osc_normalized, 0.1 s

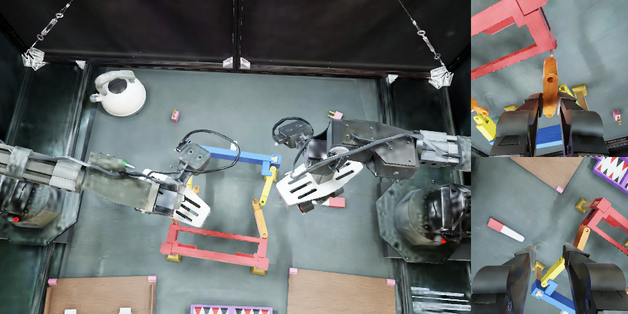R -23 -159 242, -18 -1 -98, -48 87 8, 29. L -9 94 148, 20 -15 -97, 49 87 -3, 14. Camera -184 -12 924, 35 0 -94, 4 -100 1

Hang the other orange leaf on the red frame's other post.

[0.000, 0.000, 0.000, 0.000, 0.000, 0.000, 0.05, 0.000, -0.001, -0.012, 0.000, 0.000, 0.000, 1.00]
